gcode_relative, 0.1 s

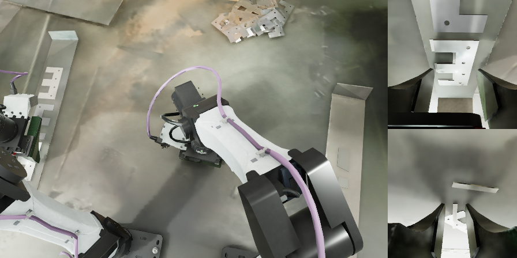R 243 -24 13, -1 -1 -100, 100 -6 -1, 28. L 158 458 22, -1 -1 -100, 9 -100 1, 60. Camera 67 4 696, 33 6 -94, 17 -99 0

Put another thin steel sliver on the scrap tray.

T1 G91 G1 X0.5 Y0.0 Z0.0 A0.0 B0.0 C0.0 S21.7
T2 G91 G1 X0.0 Y0.0 Z0.0 A0.0 B0.0 C0.0 S60.6
